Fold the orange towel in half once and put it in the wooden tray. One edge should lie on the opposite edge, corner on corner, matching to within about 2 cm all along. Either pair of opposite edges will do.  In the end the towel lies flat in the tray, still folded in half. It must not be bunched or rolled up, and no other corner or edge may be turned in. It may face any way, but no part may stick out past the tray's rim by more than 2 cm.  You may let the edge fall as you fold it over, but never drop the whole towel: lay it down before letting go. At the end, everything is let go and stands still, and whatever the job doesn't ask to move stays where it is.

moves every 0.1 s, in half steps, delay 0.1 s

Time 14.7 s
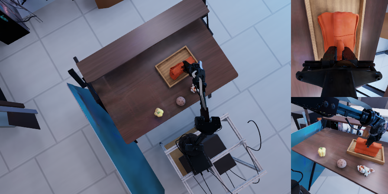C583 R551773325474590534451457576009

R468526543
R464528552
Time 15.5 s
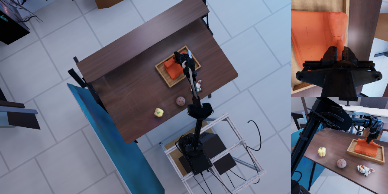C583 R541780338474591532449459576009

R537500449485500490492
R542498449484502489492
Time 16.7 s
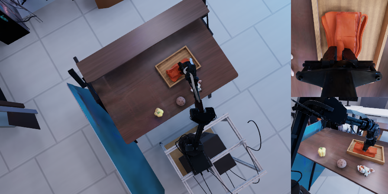C583 R550787322488599512443483580009

R519514489493504497492
R517512490493502497492
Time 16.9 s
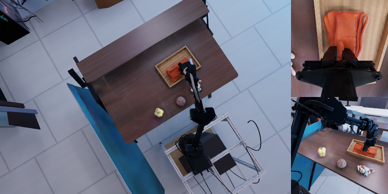C583 R550787322489599511443484580009

R515510493
R513508494
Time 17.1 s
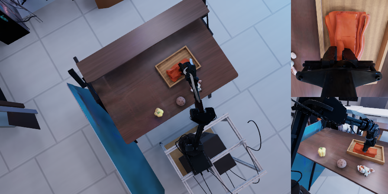C583 R551787321490599510442486580009

R511506496
R514506496
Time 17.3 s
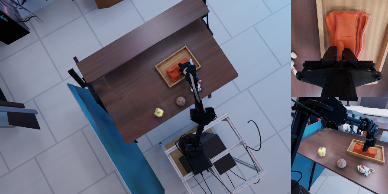C583 R551787321490599510442486580009

R514506496
R512504497
R512504497
R512504497
R512504497
R512504497
R512504497
R512504497
R512504497
R512506497
R512504497
R512504497
R511504498
R506502499
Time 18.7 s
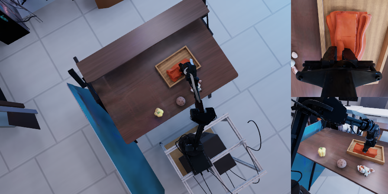C583 R551787321490599510443486581009

hold
hold
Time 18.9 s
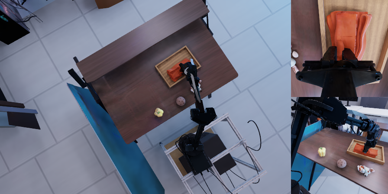C583 R552787321490599510443486581009

hold
R502500499500500500515
R502502499500502500515
R502500499500500500512
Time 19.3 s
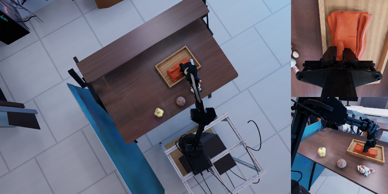C583 R552788320490599509443487581015

hold
hold
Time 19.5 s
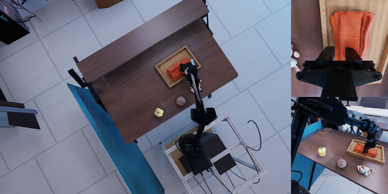C583 R553788320490599509444487582022

hold
hold
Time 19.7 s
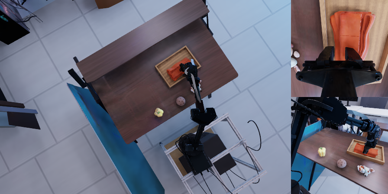C583 R553788320490599509444487582022

R498484501500500500507
R498470501500500500507
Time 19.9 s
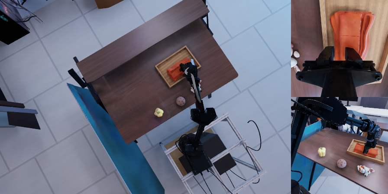C583 R553788320490599509444487582022

R502440499500500500505
R505412497
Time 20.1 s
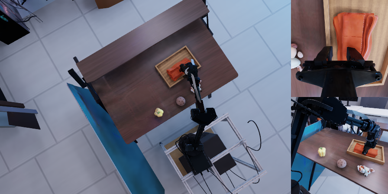C583 R553788319490599506444490582028

R511392491507500500500
R517392482507502500500
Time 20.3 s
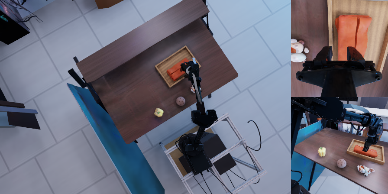C583 R553778317490599504443491582029

R513432490507502500500
R505468501507500500500
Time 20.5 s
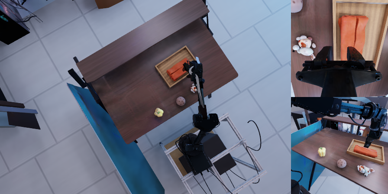C583 R554771315490599504443491582029

R499492503
R498496504
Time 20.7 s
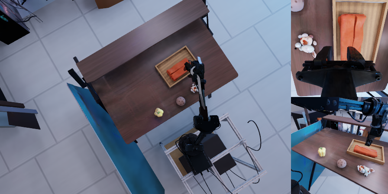C583 R555767315490599507444489582029

R498496504
R498496504
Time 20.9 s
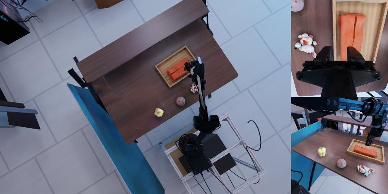C583 R555767315490599507444489582029

R498496504
R498496504
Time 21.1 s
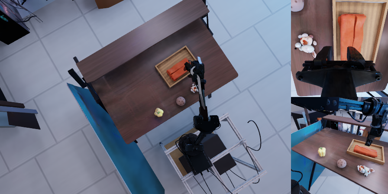C583 R555767315490599507444489582029

R498494504
R498496504
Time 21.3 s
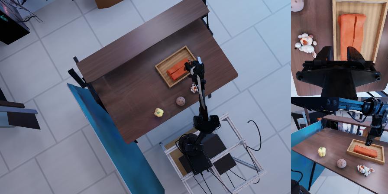C583 R555767315490599507444489582029

R498496504
R498496504
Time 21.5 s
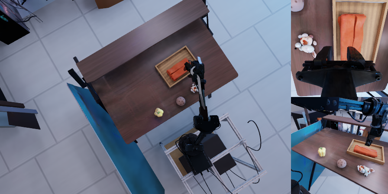C583 R555767315490599507444489582029

R499496503
R498494504
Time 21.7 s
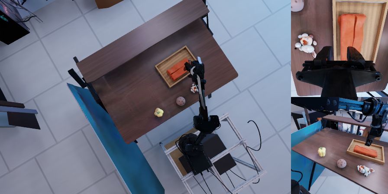C583 R555767315490599507444489582029

R498496504
R498496504
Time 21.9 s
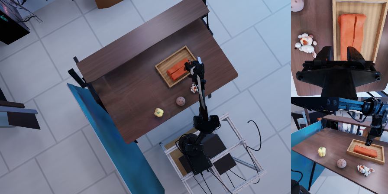C583 R555767315490599507444489582029

R498496504
R498496504
R498496504
R499496505
R499496503
R498494504
R498496504
R498496504
R498496504
R498496504
R499494503
R498494504
R498496504
R500498504
R498496504
R498494504
R498496504
R498496504
R498496504
done
